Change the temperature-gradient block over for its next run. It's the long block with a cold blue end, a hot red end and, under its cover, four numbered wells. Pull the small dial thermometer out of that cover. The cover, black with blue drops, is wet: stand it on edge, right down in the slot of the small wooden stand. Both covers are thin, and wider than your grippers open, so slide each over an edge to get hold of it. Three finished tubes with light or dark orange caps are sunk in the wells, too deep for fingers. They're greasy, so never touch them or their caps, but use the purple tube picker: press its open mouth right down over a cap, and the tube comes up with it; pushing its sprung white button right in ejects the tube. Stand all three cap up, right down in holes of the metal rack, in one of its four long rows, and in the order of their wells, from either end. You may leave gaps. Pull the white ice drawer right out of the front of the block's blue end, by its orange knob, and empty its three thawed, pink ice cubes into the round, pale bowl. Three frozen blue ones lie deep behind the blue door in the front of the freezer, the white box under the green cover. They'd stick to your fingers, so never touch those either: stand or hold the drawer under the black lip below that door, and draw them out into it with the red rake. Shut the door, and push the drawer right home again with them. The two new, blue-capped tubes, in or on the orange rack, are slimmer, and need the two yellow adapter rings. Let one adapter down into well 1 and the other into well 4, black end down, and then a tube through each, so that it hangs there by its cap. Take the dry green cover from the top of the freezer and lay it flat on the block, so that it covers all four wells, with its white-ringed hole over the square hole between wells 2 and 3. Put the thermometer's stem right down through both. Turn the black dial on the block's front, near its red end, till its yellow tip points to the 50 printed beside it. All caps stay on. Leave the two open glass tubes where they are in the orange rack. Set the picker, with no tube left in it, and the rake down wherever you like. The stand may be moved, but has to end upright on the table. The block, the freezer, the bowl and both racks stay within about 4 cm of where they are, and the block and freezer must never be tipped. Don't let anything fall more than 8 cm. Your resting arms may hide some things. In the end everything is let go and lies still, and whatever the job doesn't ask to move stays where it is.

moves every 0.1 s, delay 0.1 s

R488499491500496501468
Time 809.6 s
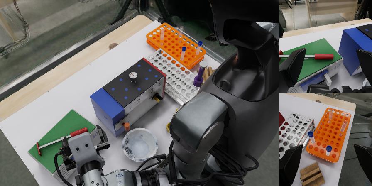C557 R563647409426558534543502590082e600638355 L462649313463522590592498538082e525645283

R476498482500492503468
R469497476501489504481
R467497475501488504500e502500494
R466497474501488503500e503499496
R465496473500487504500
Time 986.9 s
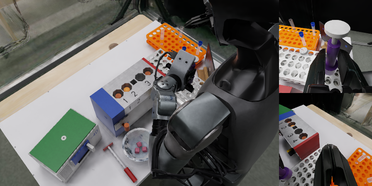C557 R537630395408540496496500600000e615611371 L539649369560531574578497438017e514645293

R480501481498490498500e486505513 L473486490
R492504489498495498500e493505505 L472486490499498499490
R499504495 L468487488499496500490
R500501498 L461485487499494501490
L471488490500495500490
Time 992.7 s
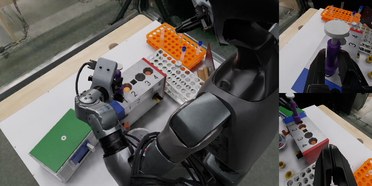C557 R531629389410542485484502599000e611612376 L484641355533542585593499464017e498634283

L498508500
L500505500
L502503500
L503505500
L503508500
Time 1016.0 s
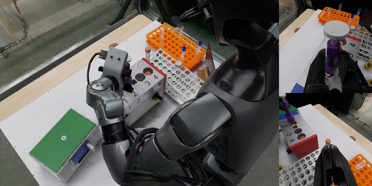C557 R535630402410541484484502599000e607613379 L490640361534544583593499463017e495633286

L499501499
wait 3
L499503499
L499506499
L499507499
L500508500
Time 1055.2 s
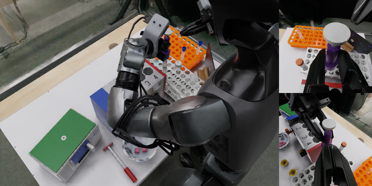C557 R534629385410542486485500599000e614614372 L521638387560545566575499434017e491627314

R498502496 L503512498
R499500497 L503510499
R499500497 L503509499
R499500497 L503509498
R499500498 L503508498
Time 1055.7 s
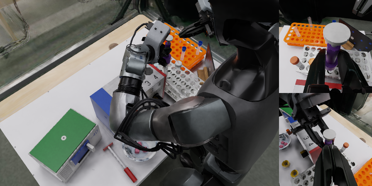C557 R533629383410542486485501599000e613614372 L522643386560545566575498433017e493629312

R499500498 L504508498
R499500498 L504508498
R499500498 L504505498
R499500498 L502502499
hold
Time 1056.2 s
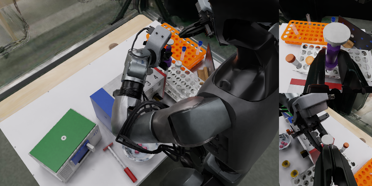C557 R533629383410542486485501599000e613614372 L523646385560545566575498434017e494631311

hold
hold
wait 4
R491503499
R482506498
R482511498
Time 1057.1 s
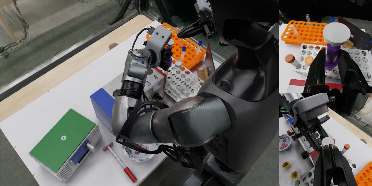C557 R531629383410541485484501599000e612615373 L524646385560545566575498433017e494631311

R488516500
R496517502
R499517502
R501515503
R502516503
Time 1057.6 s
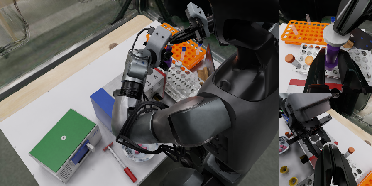C557 R526634381410540484484502599000e608618375 L524646385560545566575498434017e494631311

R503518503
R503519503 L501498501
R503514502 L501498501
R503508502
R503495501
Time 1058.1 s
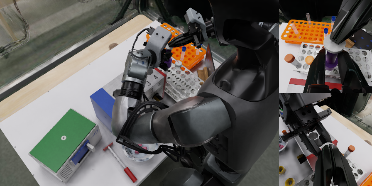C557 R526638382409539485484501599000e608620373 L523647385559546566575498434017e494631311

R502483501500500497500
R506476504
R510474507
R521485515
R527490519
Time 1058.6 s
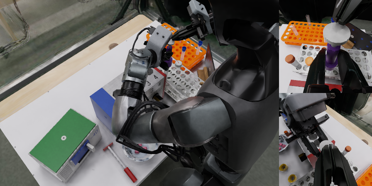C557 R529631384411542484484502599000e609616375 L524646385560545566575499433017e494631311

R524495520
R521494519503501501500e507500492 L499497499
R519496517 L499493499
R519497517 L500491499
R516498515 L500492499
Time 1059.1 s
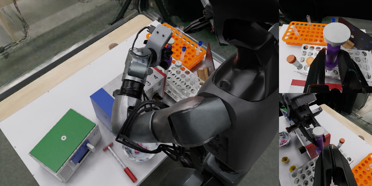C557 R538630390410541484484504599000e614614371 L524645385560545566575500433017e493630312

R513498513 L500494499
R509499509 L499496500
R506499506 L499495500
R503499504 L499493500
R502500503 L500491499
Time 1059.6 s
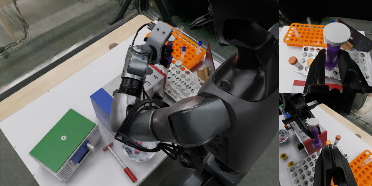C557 R542629393410541484484503599000e615614370 L524642385560545566574499433017e493629312

R502500503 L500491499
R502500503 L500492499
R502500503 L499495499
R502500503 L499498499
R502500503
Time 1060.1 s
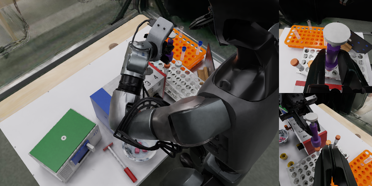C557 R542629393410541484484503599000e615614370 L524639385560545566574499433017e492628313

R501500502
hold
hold
hold
L512506495500498500490
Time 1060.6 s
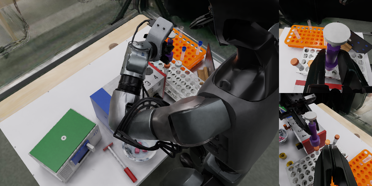C557 R542630394410541485485502599000e615614370 L524639385560545566575499433017e493629313

L525513490
L532517486500497500490
L535518485500498501490
L534520485499497501490
L533519486500497501490
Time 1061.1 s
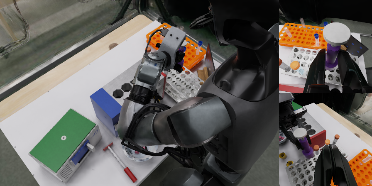C557 R542630394410541485485502599000e615614370 L534644381557545569578498437017e498635310

L530519487500497502490
L525518489
L522516490500499501490
L519513492
L515507494
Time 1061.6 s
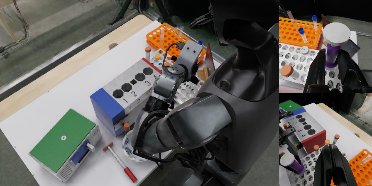C557 R542630394410541485485502599000e615614370 L545652376553546571580498441017e505641307

L509508497
L506510498
L505512498
L504513497
L505511497
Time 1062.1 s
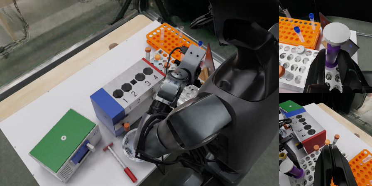C557 R542630394410541485485502599000e615614370 L547655376553545572581499441017e506642305

L505511497
L505510497
L504507497
L504505497
L505504497
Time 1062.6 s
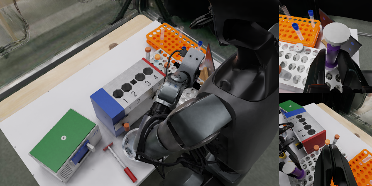C557 R542630394410541485485502599000e615614370 L546657376553545572581499441017e506642304

L505504497
L505503497
L505503497
L505503497
L505503497
L505503497
L505502497
L505502497
L505502497
L505502497
L505502497
L505502497
L503501498
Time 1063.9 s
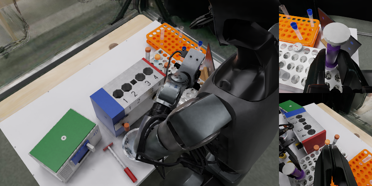C557 R542630394410541485485502599000e615614370 L547658375553545571580499441017e506642304

L502500499
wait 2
L501502500
L501505500501500501490
L501507501
L500509501
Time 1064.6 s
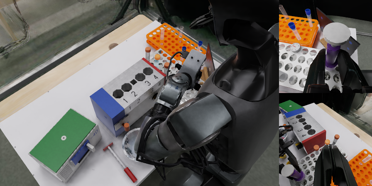C557 R542630394410541485485502599000e615614370 L548659375554545571580499440017e507642303

L499507501
L500504500
L499503499499499500526
L499503499499499500526
L499503499499500500520
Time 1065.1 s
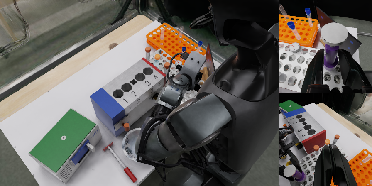C557 R542630394410541485485502599000e615614370 L548660375554544572580500440030e507642303

L499502499
L499502500
L499502500
L499502500
L499502500
L499502500
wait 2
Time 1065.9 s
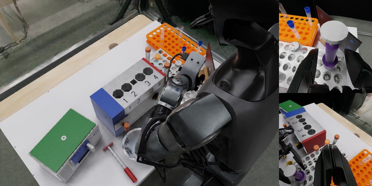C557 R542630394410541485485502599000e615614370 L548660375554545572580500440041e507642302

L494491493
L488480486
L484478479499499501500
L486483476
L487502475497499501500
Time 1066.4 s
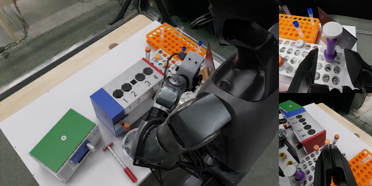C557 R542630394410541485485502599000e615614370 L544656370553546572580501440041e504641299

L488518475495500502500
L489526476495500503500
L490528477496500503500
L489531477495499504500
L490529479496500503500
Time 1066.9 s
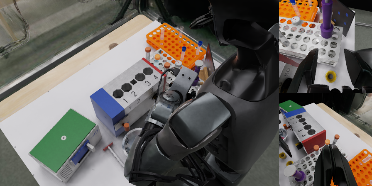C557 R542630394410541485485502599000e615614370 L539664359550553568581499441041e501638288

L493520485497500502500
L493517487497500502500
L495516488497500502500
L494517487497500502500
L495514489498500502500
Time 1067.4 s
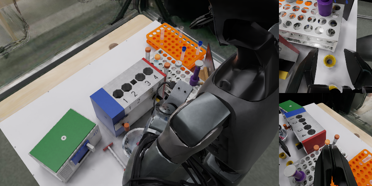C557 R542630394410541485485502599000e615614370 L536673353548558566581499442041e501636282

L496512490
L497510492498500501500
L497509492
L497509492497499501500
L497509492
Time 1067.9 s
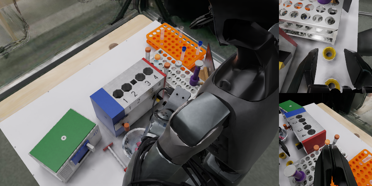C557 R542630394410541485485502599000e615614370 L534677350547560565581500442041e501635280

L497509492
L497507494
L498504496
L499503497
L500502497
